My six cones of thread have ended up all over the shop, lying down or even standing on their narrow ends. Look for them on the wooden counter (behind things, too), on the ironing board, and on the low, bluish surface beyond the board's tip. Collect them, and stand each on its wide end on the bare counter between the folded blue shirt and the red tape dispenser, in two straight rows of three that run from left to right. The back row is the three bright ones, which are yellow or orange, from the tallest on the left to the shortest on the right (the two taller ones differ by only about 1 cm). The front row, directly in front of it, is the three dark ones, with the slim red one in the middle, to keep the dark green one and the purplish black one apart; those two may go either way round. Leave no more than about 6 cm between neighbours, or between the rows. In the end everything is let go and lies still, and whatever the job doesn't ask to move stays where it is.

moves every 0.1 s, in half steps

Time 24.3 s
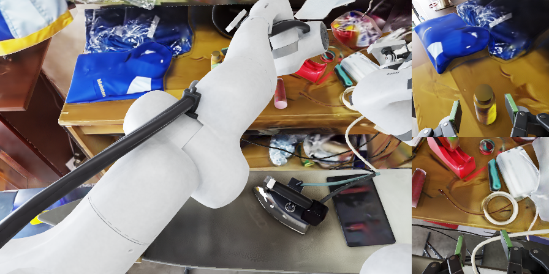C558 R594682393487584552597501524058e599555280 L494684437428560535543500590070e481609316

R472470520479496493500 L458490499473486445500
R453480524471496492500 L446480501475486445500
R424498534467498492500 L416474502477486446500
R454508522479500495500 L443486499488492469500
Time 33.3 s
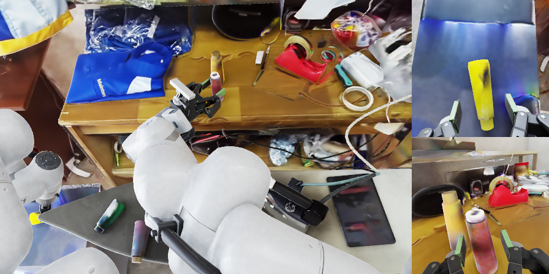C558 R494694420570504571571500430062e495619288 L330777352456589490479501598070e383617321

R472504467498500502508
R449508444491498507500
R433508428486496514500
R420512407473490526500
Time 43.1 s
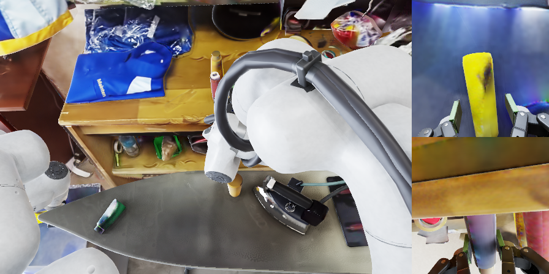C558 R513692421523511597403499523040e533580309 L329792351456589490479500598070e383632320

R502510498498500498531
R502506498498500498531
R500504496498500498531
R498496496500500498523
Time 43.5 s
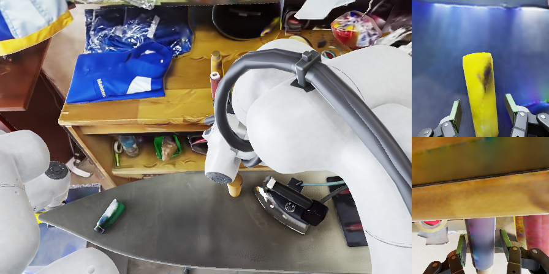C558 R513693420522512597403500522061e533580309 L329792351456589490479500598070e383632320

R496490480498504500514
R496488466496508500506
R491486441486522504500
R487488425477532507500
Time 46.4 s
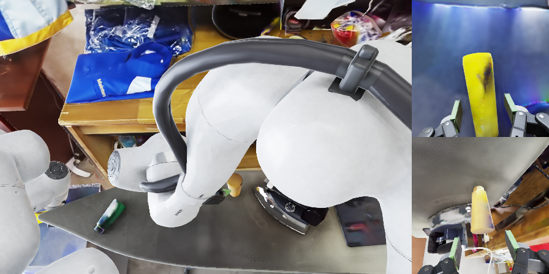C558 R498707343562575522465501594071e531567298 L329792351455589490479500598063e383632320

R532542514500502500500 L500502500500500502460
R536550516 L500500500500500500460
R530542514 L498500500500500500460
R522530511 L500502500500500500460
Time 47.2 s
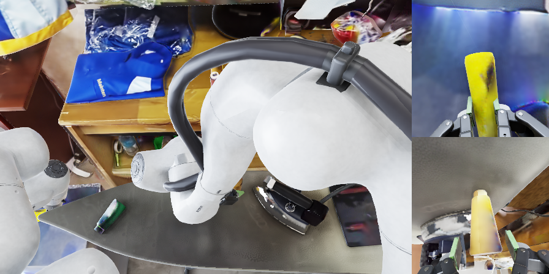C558 R506717346562575522466501594071e531571302 L329788352455589490478500598030e383628320

R498504502 L504424498501494492490
R498504502 L508404497502492488490
R500504502 L516380498503484477490e470370467
L522368501506478471490e461362442
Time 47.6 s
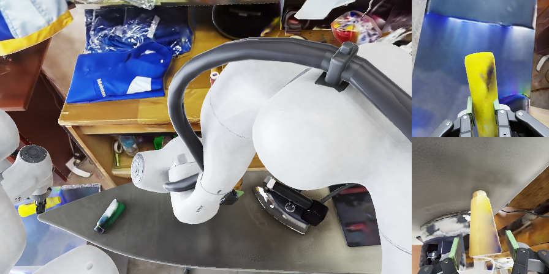C558 R506717346562575522466501594071e531572302 L331767353466593490469499595030e379608316

L543370505510474465490
L555376505511472462490
L576390515513474462490
L588396523516476466490
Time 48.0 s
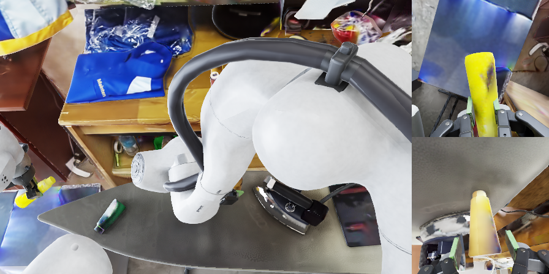C558 R506717347562575522466501594071e531572302 L342742357492600496450499587030e372585299

L602408530514478470490
L607414531513480472490
L611424535513482476490e526444469
L611430535516482480490e531448476
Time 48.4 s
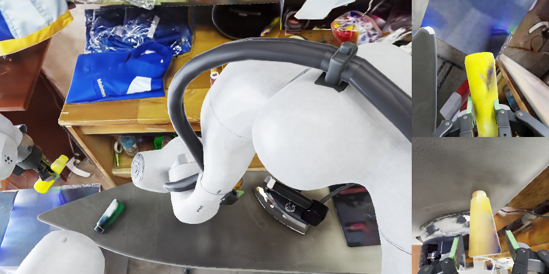C558 R506717347562575522466501594071e531572302 L364725365510599507438500578030e374573289

L616434538516484482490
L614434542514486482490
L610438543512488484490
L613440547512488484490
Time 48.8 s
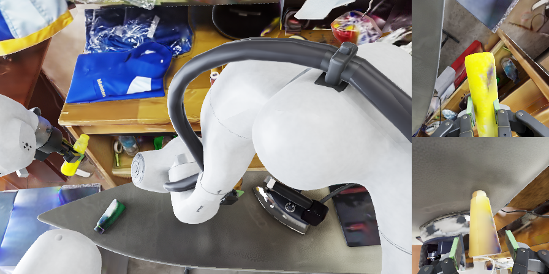C558 R506717347562575522466501594071e531572302 L387712375520596519430501572030e380565286

L613440549512488486490
L609442549514490486490e535474506
L605442553513492488490e535478510
L610444557513492488490
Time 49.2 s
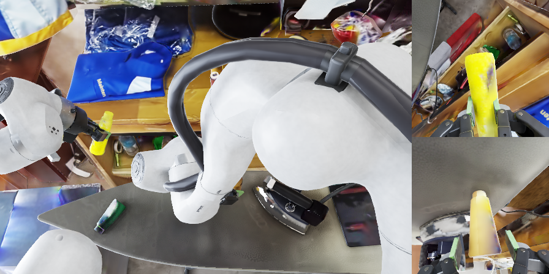C558 R506717347562575522466501594071e531572302 L411700386528591530425501567030e386561288

L605442564513492488490
L598444562515494488490
L599444566514496486490
L600444572512496486490
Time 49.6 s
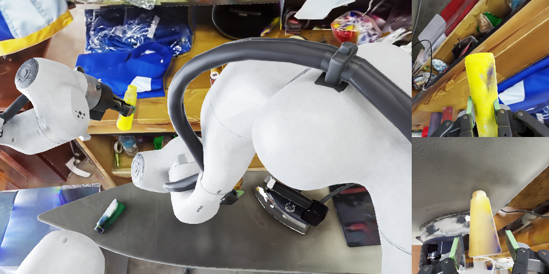C558 R506717347562575522466501594071e531572302 L432687400534585541423500564030e390561292

L596448577514496486490e523510537
L598448579516498486490
L599454580518498486490
L593456583518500484490
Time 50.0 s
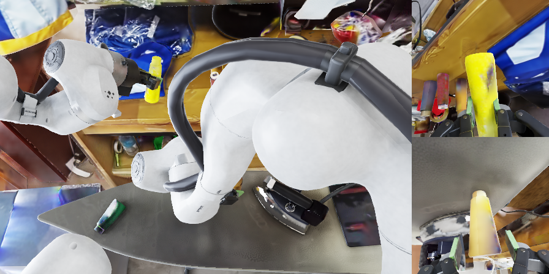C558 R506717347562575522466501594071e531572302 L453676417541575551422500563030e393566301

L594468589524500479490
L596478593529500474490
L585518586537500469490
L574548577540500467490
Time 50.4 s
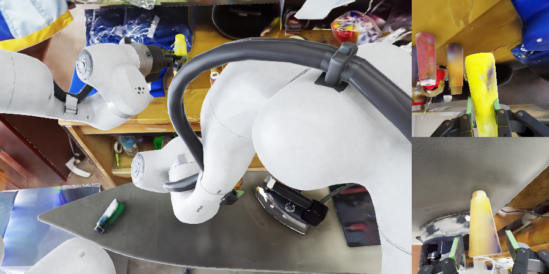C558 R506717347562575522466501594071e531572302 L472675435554553566422501563030e390586315

L547570557531500476490
L531572540518500486490
L513546523506500497490
L505530511
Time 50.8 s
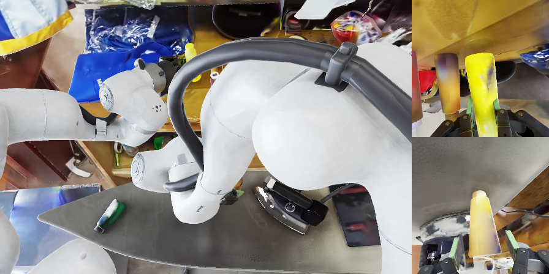C558 R506717347562575522466501594071e531572302 L477688441558540571422501562030e386616323

L500524500e496528499
L500522500e494532497
L504514498
L502506500
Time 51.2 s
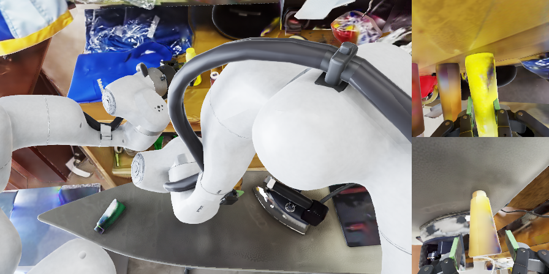C558 R506717347562575522466501594071e531572302 L477691441557540571422501562030e385620323

hold
hold
hold
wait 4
R500500500500500498460 L500502500500500500536
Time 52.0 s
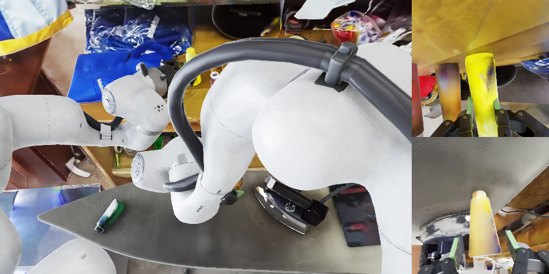C558 R506717347562575522466501594070e531572302 L477692441557540571422501563030e385620323

R500500500500500498460 L500502500500500500536
R500500500500500500460 L498498498500500500536
R498498500500500500460 L495494495500502500528
R500498500500500500460 L486486484489508509520
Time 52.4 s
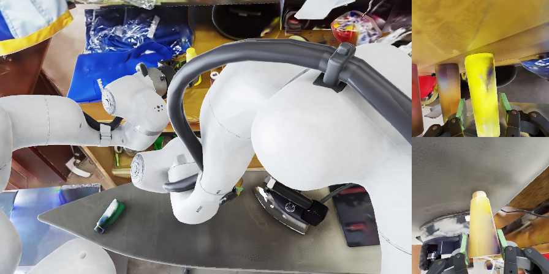C558 R506717347563575522466501594047e531572302 L477692441558541570423501563060e386617322

R500500500500500500460 L478480472478516519511
R502494502500500500460 L468476470469528530500
R506490501500500502460 L470484471470538532500
R512474502494502519490 L468496470477548525500
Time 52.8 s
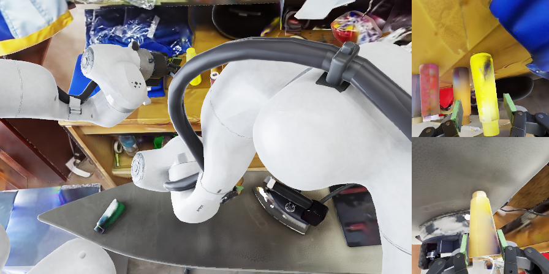C558 R506716347561576522466500594047e534569301 L471688435561565546440500580066e387594318

R518464500486506534490 L472496467486554518500
R524430499480508553490 L484490450495558505500
R521412491479510559490 L496480438499560494500
R522394515485516556490 L522468415503558479500
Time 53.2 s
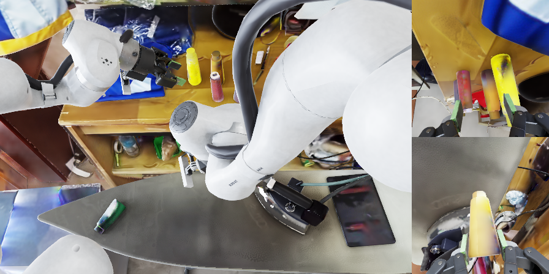C558 R510701348530595508473500596047e551554291 L469685423572568515478501598066e380596313

R532390544486520548490 L530464402504554471500e450534470
R527396575488524546490 L547458391504548463500e454538471
R530404583490528546490 L553456391499544458500
R522418578494532549490 L556456400496538452500
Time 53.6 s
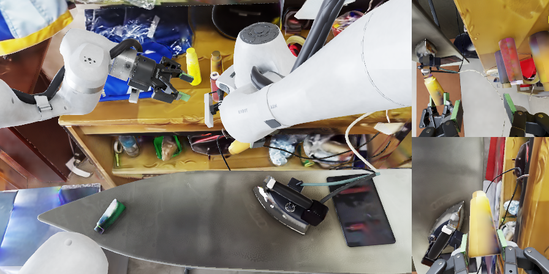C558 R517680364497600500494500600047e561546278 L479677401588546487514502599066e371606309

R517428570496534553490 L553462409493532446500
R506450552502534552490 L554466429489524445500
R499462538506534552490 L554468447487520447500e512566519
R486480520510532547490 L547478470491512461500e523528525
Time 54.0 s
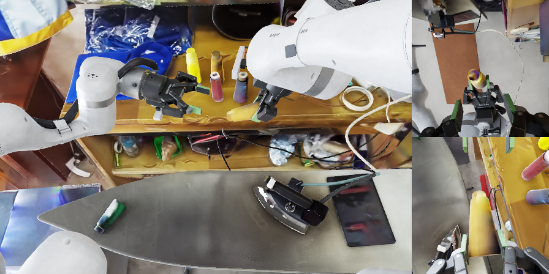C558 R519671375461592507520501598047e565545276 L490671386595509469531501595066e369623308

R486484516511528543490 L540484485495506476500
R483492508507518527490 L520486496499502492500
R485494506506510513490 L502492498e505478505
R490498503 L494494501e502474502
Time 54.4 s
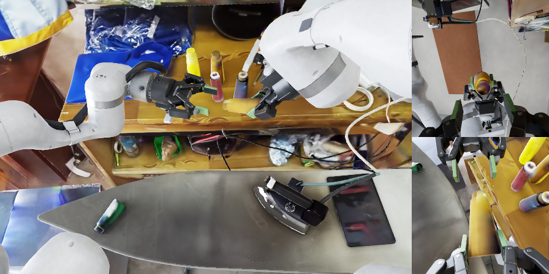C558 R516669377448584517531501595047e566544274 L493670385595502468532501595066e372623311

R494500501 L500494498
L504496500
hold
hold
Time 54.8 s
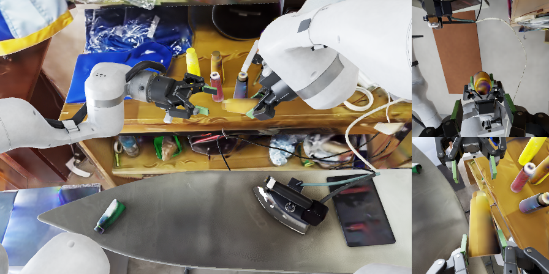C558 R516669377448584517531500595047e565544274 L493670385595502468532500595066e372621312

hold
hold
hold
hold
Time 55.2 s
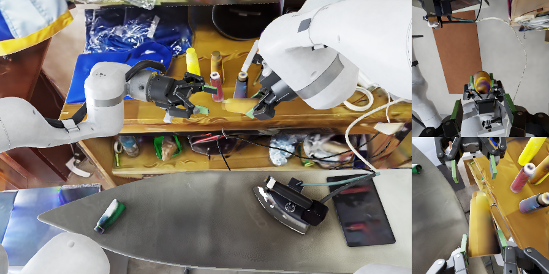C558 R516669377448583517532500595046e565544274 L493669385595502468532500595066e372621312

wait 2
L515502494
L529502490498498498500
L551504488
L557504487e523484521
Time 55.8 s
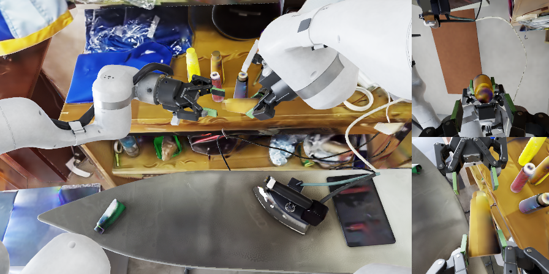C558 R516669377448583517532500595046e565544274 L500670382595501468532501595066e374621313

L549502490e525476523
L537502491
L518498496
L507502495
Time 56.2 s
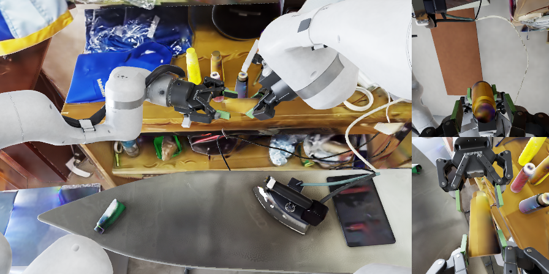C558 R516669377448583517532500595046e565544274 L507670381595501468532501595066e377618317

hold
Le504492503
Le504492503
hold
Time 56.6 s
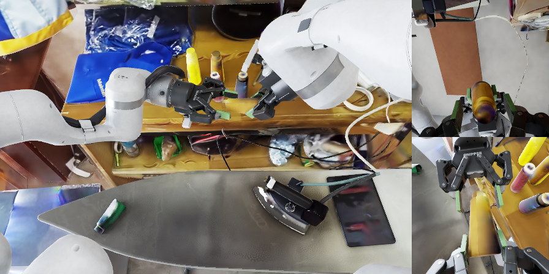C558 R516669377448583517532500595046e565544274 L507670381595501468532501595066e377617317

hold
hold
hold
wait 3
L500498500500500498460
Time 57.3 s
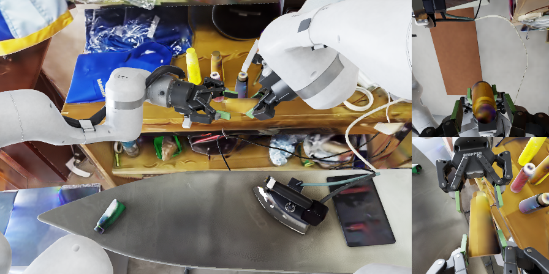C558 R516669377448583517532500595046e565544274 L507670381595501468532501595065e377617317

L500500500500500498460
L500500502500500498460
L500500500500500500460
L500500500500500500460e504486503
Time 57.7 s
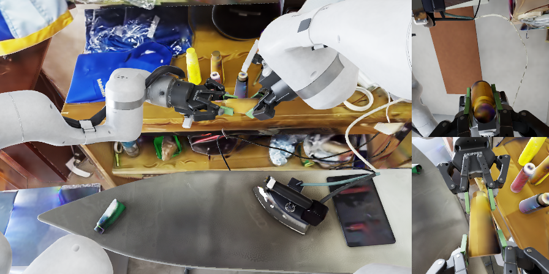C558 R516669377448583517532500595046e565544274 L507670381595500469531501595036e377617317

L500500498500500500464e504486503
L502500498500500500464
L502500500500500500464
hold
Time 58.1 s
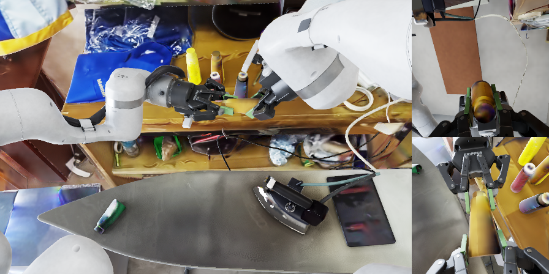C558 R516669377448583517532500595046e565544274 L507670381595500469531501595036e378616317

hold
R500500502500500500524
R500500500500500500524
R504496500500500500524
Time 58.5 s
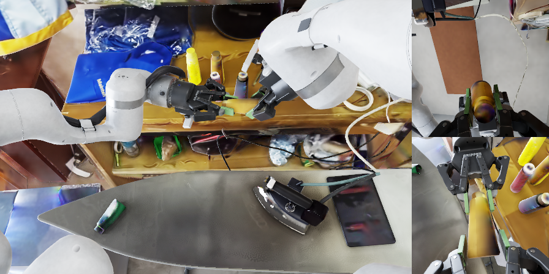C558 R516669377448583517532500595057e565544274 L508670380595500468532501595036e378616317

R508496497498500500518
R519486492498500500509 L496500502
R531478488
R548462480500500502500 L494498501502500502490e504482501
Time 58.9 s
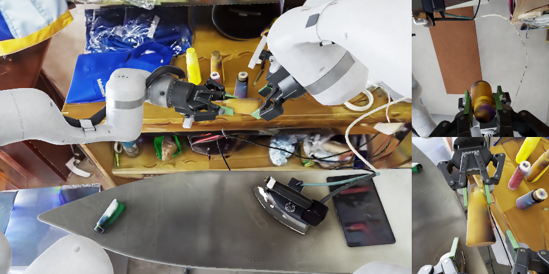C558 R521665376448583517532501595071e563543270 L507670381595500469531500595036e378614317

R557454473501500506500 L490498503502502504490e506476501
R555460471503502508500 L481496510509510527490
R541472475503504506500 L476496517516516546490
R518490486 L479486529523520560490
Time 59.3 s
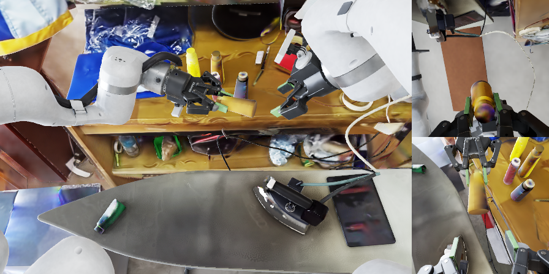C558 R531658372445581520534500594071e558541260 L503669383590525463538499592036e384601318

R503496494 L486480532525520557490
L492482545525520557490
L493474555527520557490e606418509
L501462574531520557490e619436514
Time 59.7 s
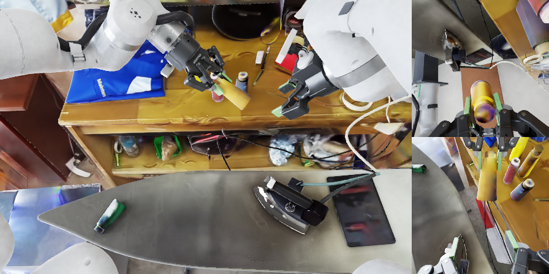C558 R531658372445581520534500594071e557541259 L502664393565566461552499585036e403582320

L506456584533520554490
L510460598535520552490
L511466607534520550490
L522478616538520550490
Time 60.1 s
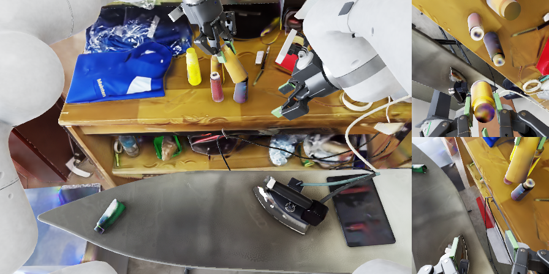C558 R531658372445581520534500594071e557541259 L504655413529593476565499576036e428579324

L531490621540520549490
L534532615542520545490
L535558606544520543490
L525602571543518537490
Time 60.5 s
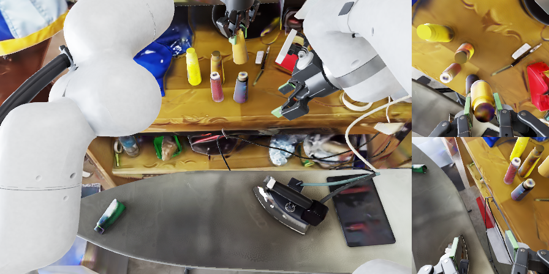C558 R531658372445581520534500594071e557541259 L512663435495600505577501564036e452593328

L517622542540518531490
L503622512527512519490
L500602502515506510490e510504497
L498564502506502503490e516510498
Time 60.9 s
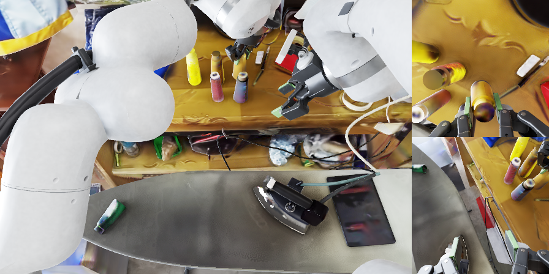C558 R531658372445581520534500594071e557541259 L514687437483596522582501558036e455596328

L502542502
L500524502
L497522504
L500518504
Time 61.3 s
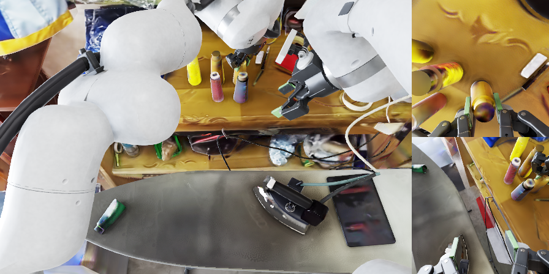C558 R531658372445581520534500594071e557541259 L514692437484596522582500558036e457598328

L500510504
L502510502
L502508502
L500508502
L500508502
L500508502
L500508502
L502508502
L502508502
L500506502500498500530
L500502502500498500530
